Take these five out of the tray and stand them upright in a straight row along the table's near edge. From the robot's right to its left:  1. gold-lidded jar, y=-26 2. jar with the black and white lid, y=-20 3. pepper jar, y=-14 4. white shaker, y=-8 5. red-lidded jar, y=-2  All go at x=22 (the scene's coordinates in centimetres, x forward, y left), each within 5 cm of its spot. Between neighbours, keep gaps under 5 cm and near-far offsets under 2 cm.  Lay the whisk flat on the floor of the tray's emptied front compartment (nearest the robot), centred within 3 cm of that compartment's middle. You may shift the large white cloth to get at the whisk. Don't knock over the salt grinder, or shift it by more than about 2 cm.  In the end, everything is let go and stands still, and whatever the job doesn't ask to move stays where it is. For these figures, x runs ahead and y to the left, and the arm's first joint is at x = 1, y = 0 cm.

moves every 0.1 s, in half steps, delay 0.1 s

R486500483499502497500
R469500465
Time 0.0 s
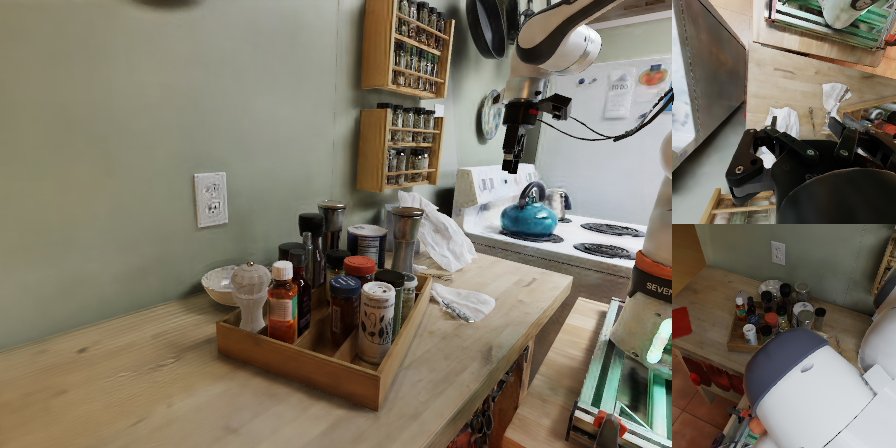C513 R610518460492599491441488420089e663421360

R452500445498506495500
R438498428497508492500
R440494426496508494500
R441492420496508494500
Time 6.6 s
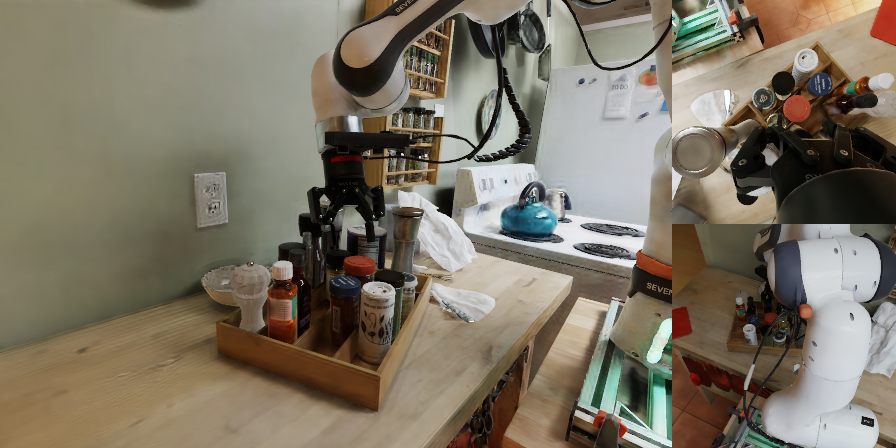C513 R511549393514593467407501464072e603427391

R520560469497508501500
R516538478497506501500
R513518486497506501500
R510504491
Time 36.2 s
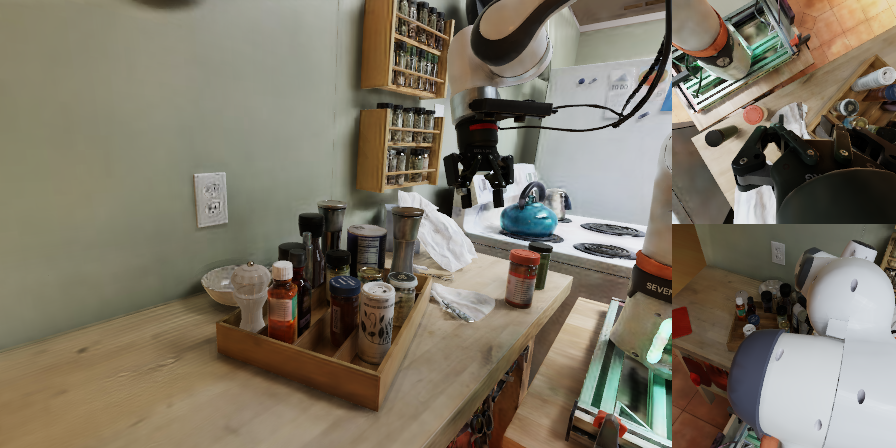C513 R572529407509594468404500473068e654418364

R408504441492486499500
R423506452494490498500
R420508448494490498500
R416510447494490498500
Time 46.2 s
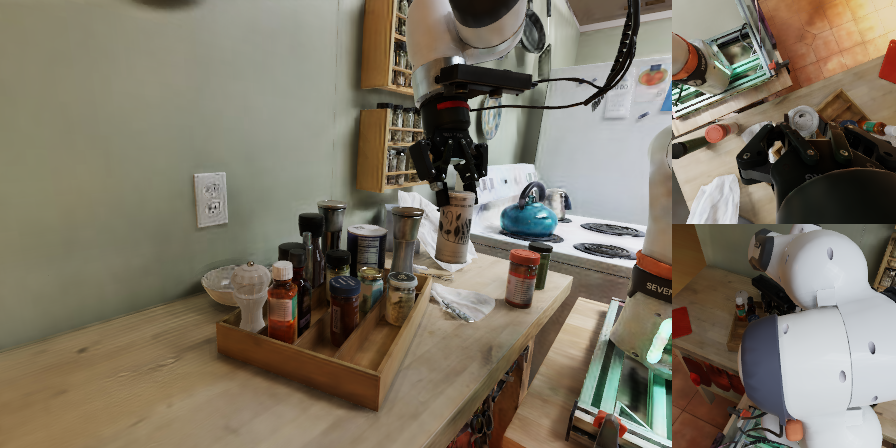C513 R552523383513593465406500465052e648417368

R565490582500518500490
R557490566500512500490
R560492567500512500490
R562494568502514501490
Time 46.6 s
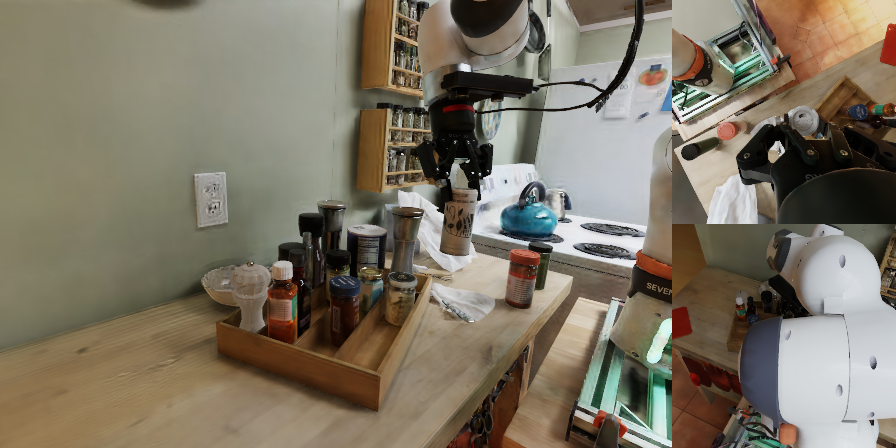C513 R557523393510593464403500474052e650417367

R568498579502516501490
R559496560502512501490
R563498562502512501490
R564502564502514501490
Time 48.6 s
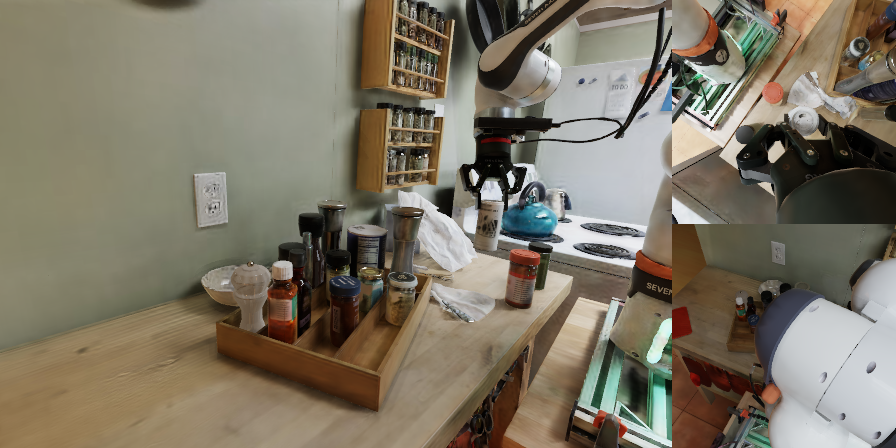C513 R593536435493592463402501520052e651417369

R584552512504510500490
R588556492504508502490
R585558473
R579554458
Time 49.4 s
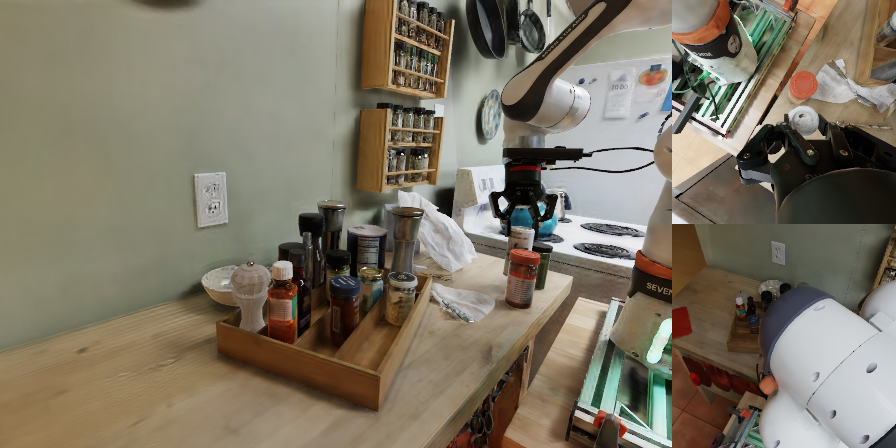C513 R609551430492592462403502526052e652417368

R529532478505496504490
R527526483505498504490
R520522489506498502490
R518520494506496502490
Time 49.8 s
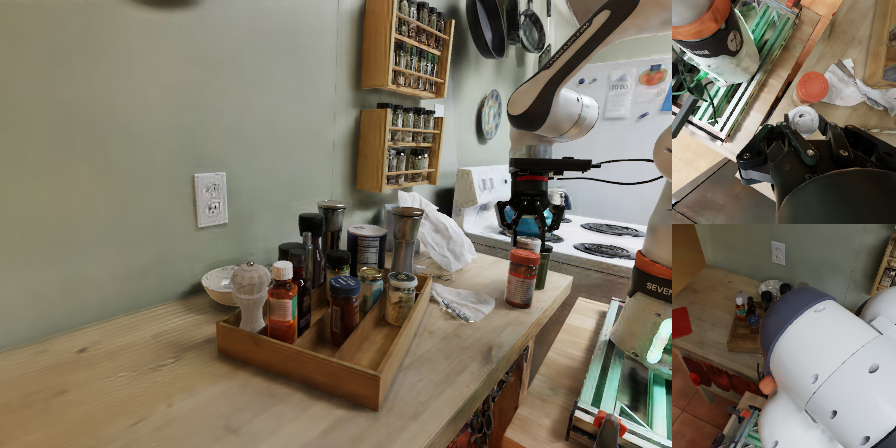C513 R611555427492592462403502526052e652417367

R514520497506496502490
R514520497504496502490
R513522499
R513522499
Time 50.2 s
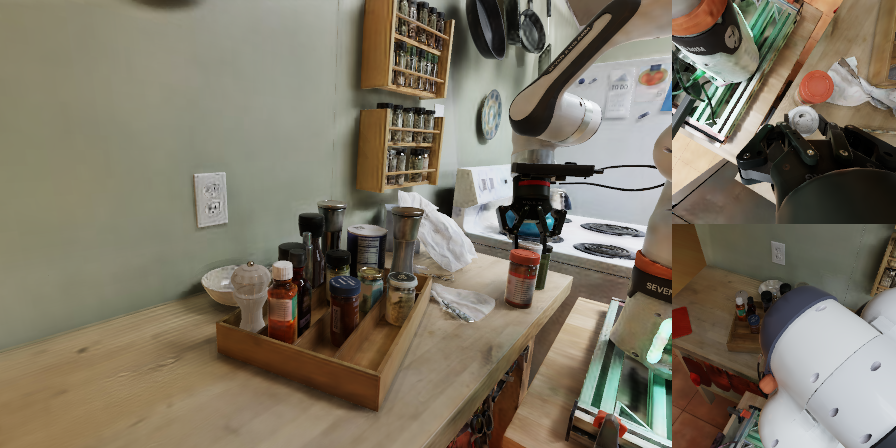C513 R611557427492593464403502526052e651417368

R511516500
R509512499
R508506501
R506504501502496505490
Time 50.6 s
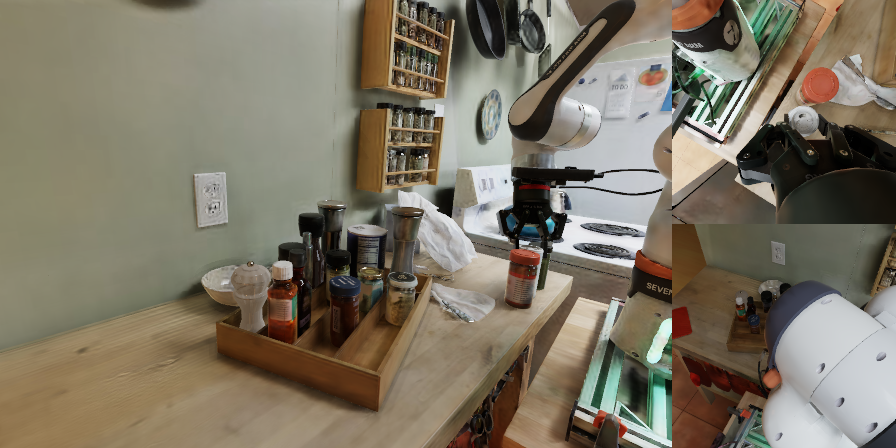C513 R612559427493593463403502526052e651417369

R506502501502496505490
R506502501
R506502501
R504502500
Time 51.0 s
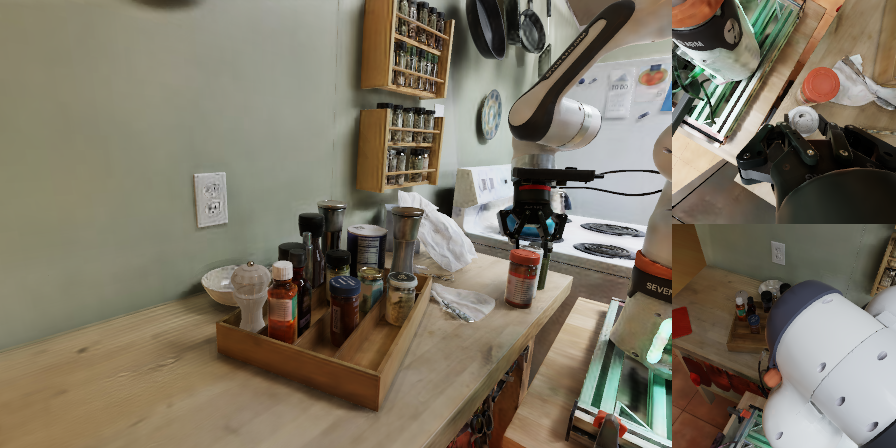C513 R612559427492593463403502525052e651417370

R504502500
R504502500
R504502500
hold
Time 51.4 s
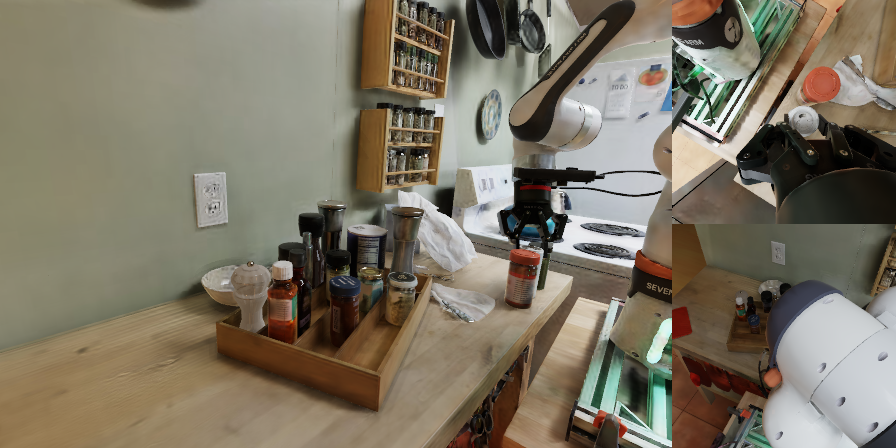C513 R612559427492593463403501525052e651417370

hold
hold
hold
hold
R503500499502500501517
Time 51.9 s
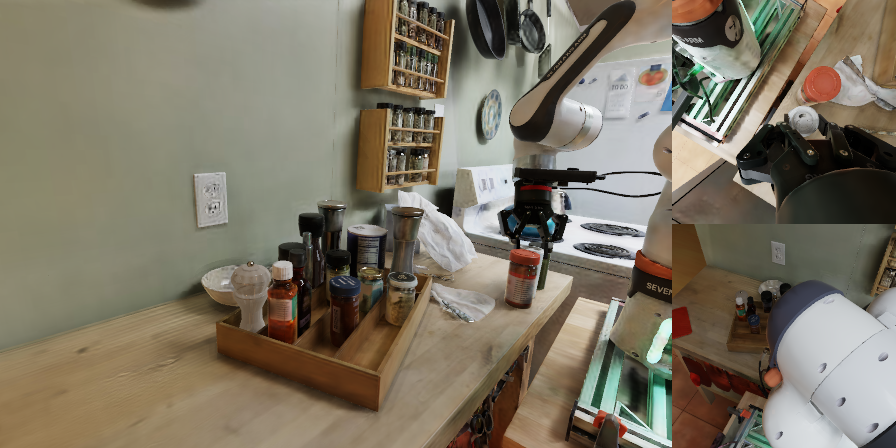C513 R613559427491593463403501524052e651417370

R503498499502500501517
R503498499502500501517
R503498499502500501512
R505474504
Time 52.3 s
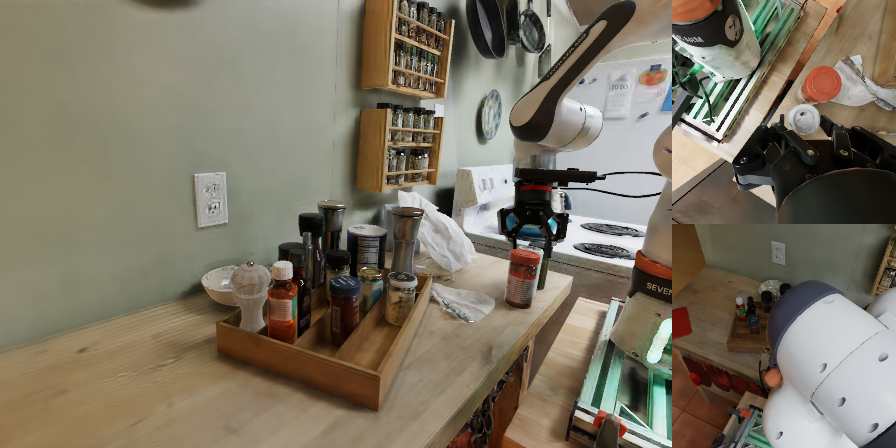C513 R613559427491593464403500524069e651417369

R506452511
R505414519
R505382524
R480366511503494497500
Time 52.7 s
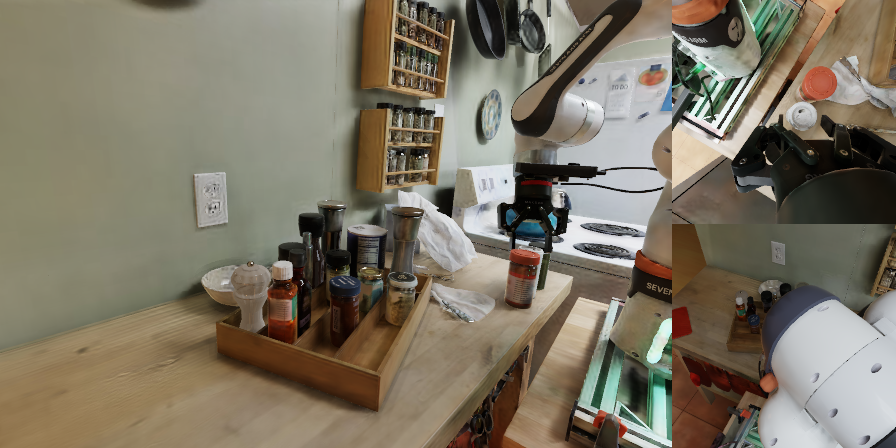C513 R612551430490593464403498523069e654418364

R457362493509488495500
R437394469512482492500
R425424451515478491500
R421450440515478491500
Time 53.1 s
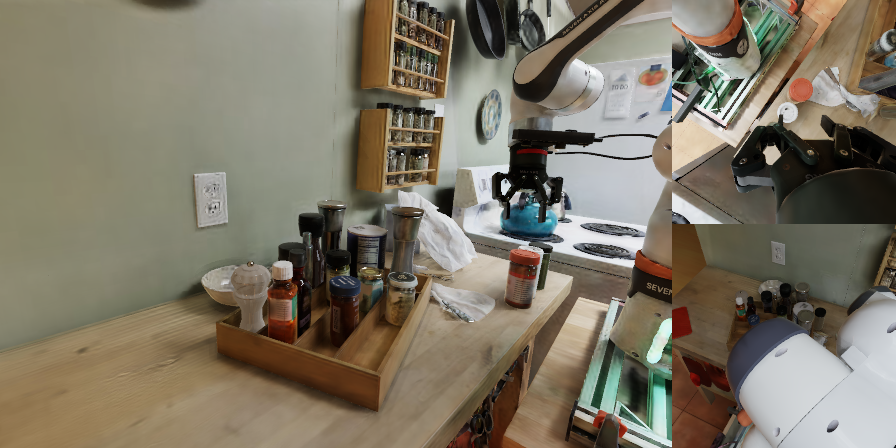C513 R603537429494595471401498513069e659421355

R444470448509486493500
R443478445507488494500
R440482442508488497500
R428480439510484498500
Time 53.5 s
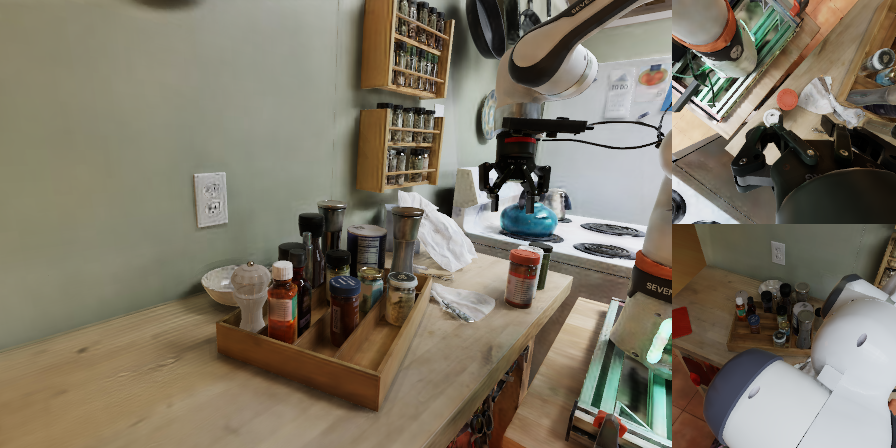C513 R595534424498597475400499504069e663423352

R443484450508488497500
R440486452510490498500
R433486454511490500500
R420486448511488500500
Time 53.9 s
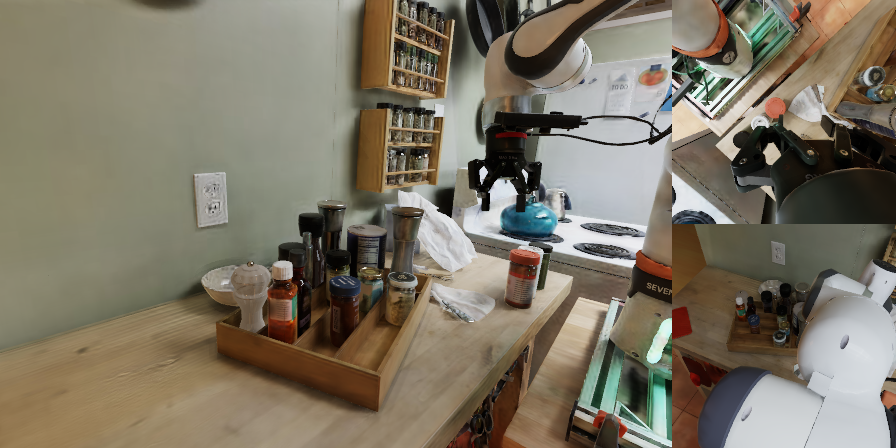C513 R585533416501598480400500495069e664423352

R436488457509492499500
R431488457509490499500
R424488459511488500500
R411490453511484500500
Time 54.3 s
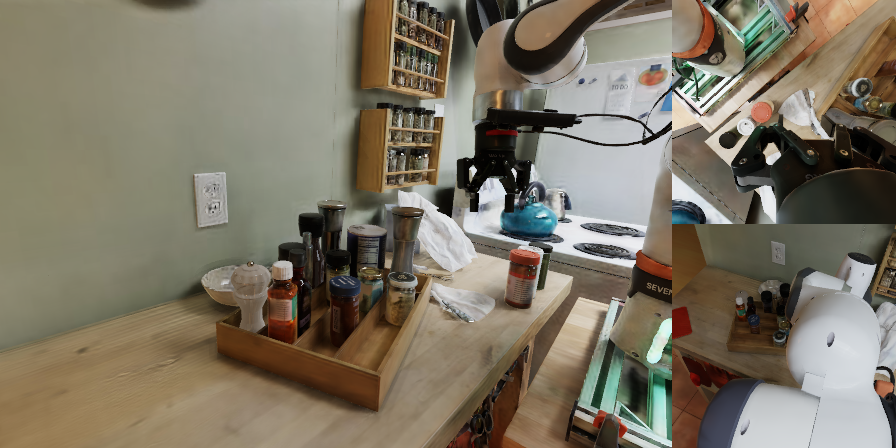C513 R577532411501599485401499488069e665423352

R427492462507490499500
R423498461507488499500
R416504462509486499500
R405506457511482500500
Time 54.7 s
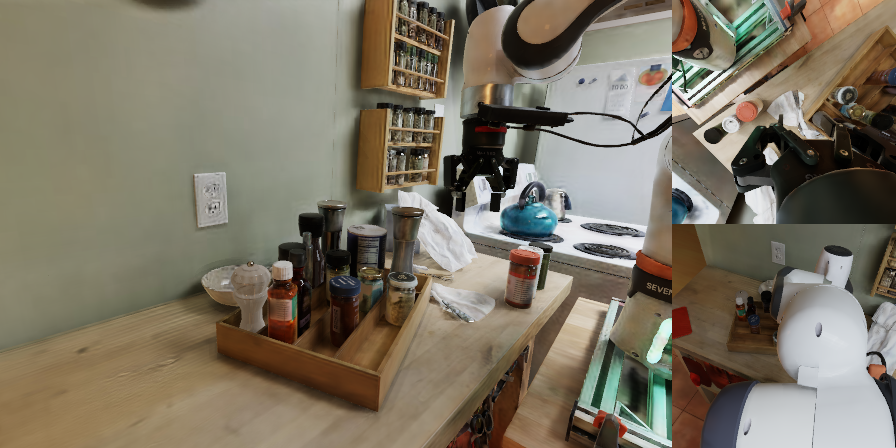C513 R568531406501600491402499479069e663422354

R423506461507488499500
R421512460503486497500
R416516462501484498500
R404520459501480498500
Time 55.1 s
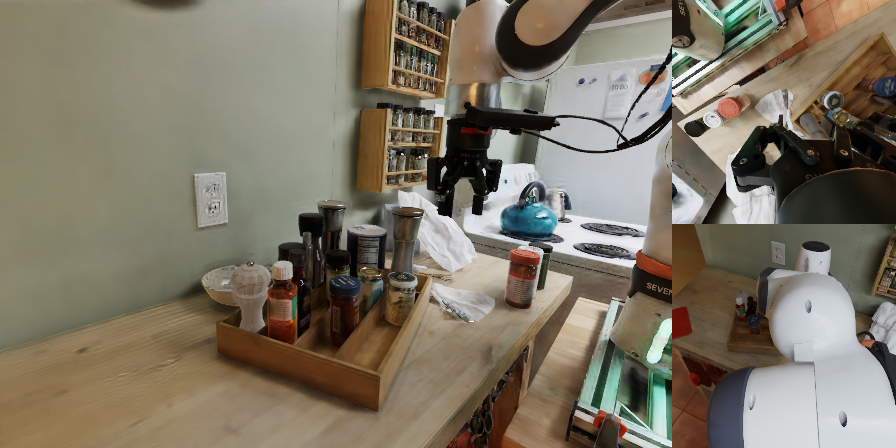C513 R558533402500600496404499470069e657420358

R421518466499484497500
R420526468500482496500
R417534471500478496500
R409540470500474496500
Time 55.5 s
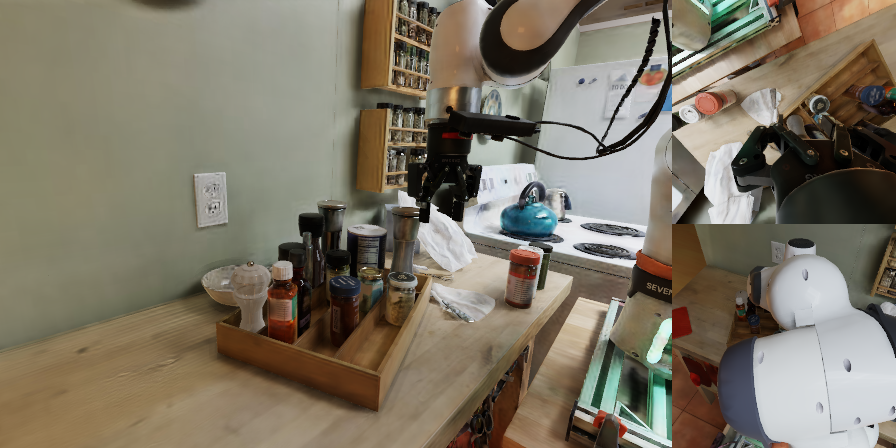C513 R546536397500600497408499461069e647417364

R424534474498478495500
R435542479497482497500
R446546483497484497500
R452548484499486497500
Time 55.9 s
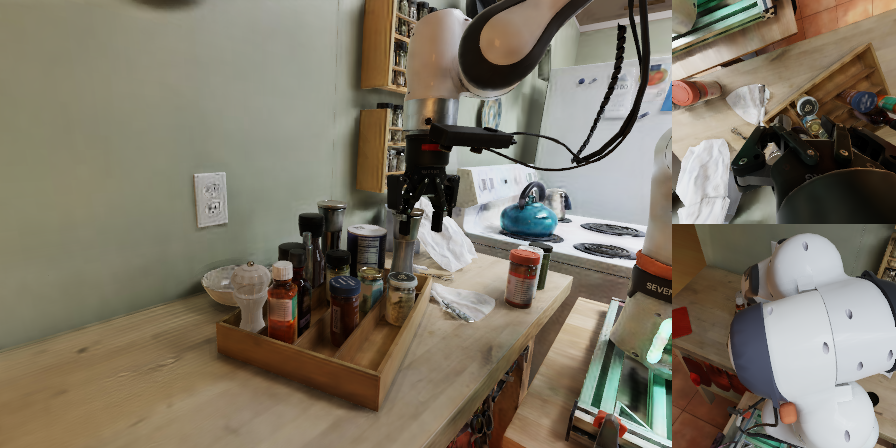C513 R539541395501600497411499454069e638416368

R460544483499488497500
R461538483499490497500
R471524486499492497500
R477520488499494497500
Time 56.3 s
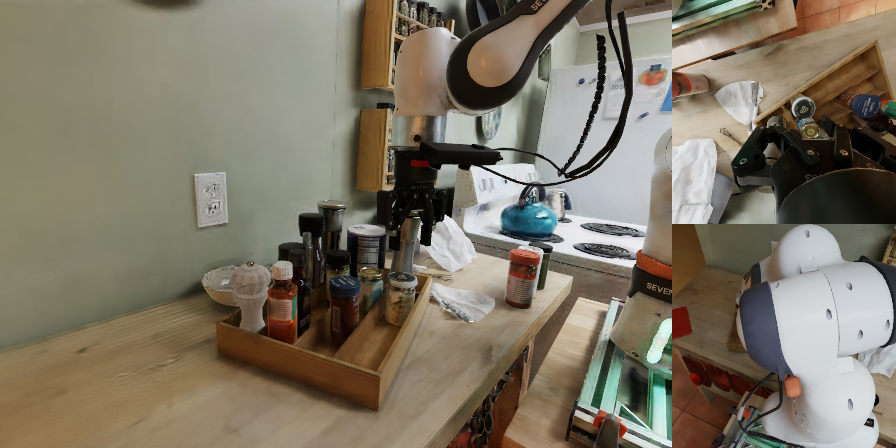C513 R536547394502600496413500450069e631417372

R481518489
R483518488
R485520489
R486520487
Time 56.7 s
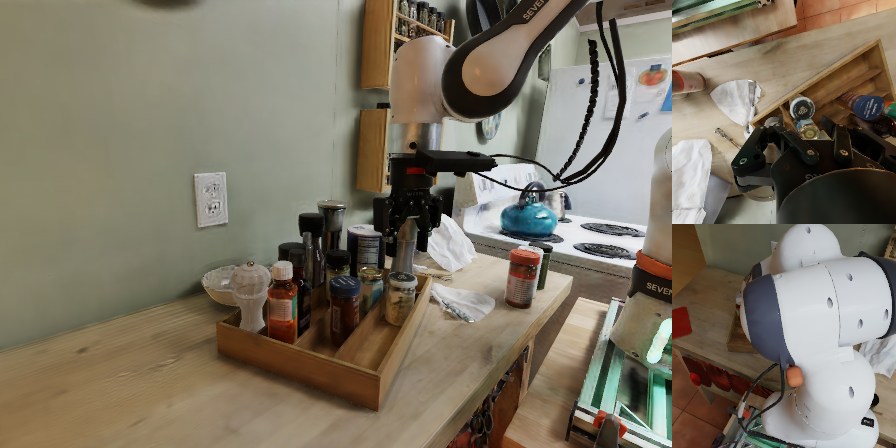C513 R535550394502600496414500449069e628417374

R486520487
R488514488
R489510491
R489506491
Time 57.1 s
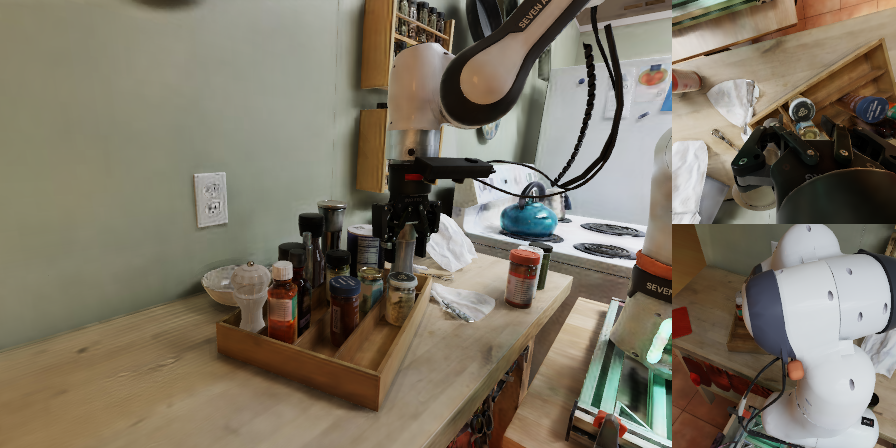C513 R534552394502600496414500449069e627417375

R489502491
R489502491
R489500491
R489500491
R489500491
R489500491
R489500491
R491502492
R494502493
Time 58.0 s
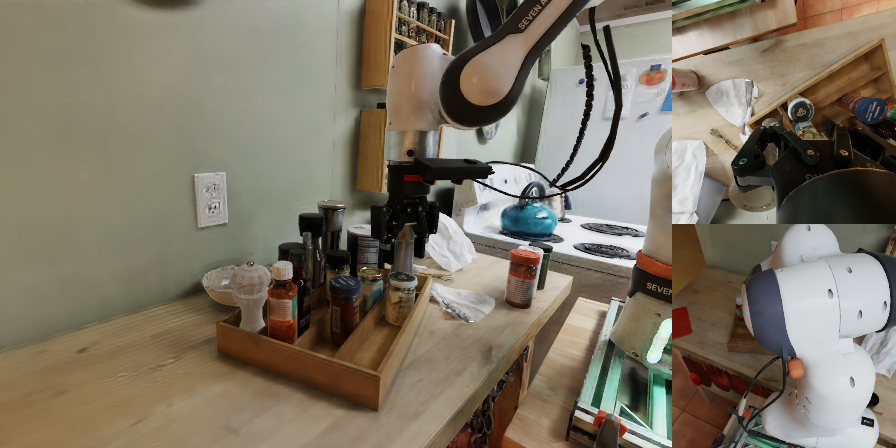C513 R533552393502600496415500448069e626417375

R497502497
hold
hold
hold
